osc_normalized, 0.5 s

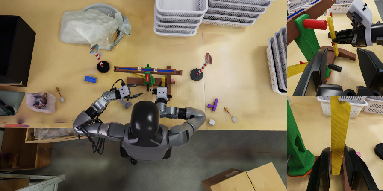R 294 -67 137, 96 -2 -28, 0 -100 9, 17. L 231 57 204, 36 -92 -18, -93 -34 -11, 42. Camera -48 9 1340, 21 2 -98, 10 -100 0

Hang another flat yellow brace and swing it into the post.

[0.000, 0.002, 0.002, -0.002, 0.000, -0.004, 1.00, 0.003, 0.001, 0.004, -0.001, -0.004, 0.002, -0.04]
